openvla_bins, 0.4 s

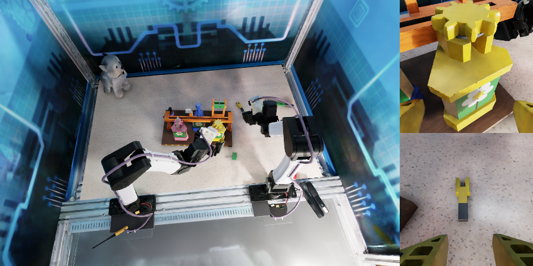R 252 -108 1108, -30 -39 87, 92 -36 16, 35. L 61 15 982, 52 -51 69, 84 47 -28, 73. Camera 982, -2 -47 -89

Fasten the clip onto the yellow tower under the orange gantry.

126 130 135 125 128 127 95 128 128 128 128 128 128 203
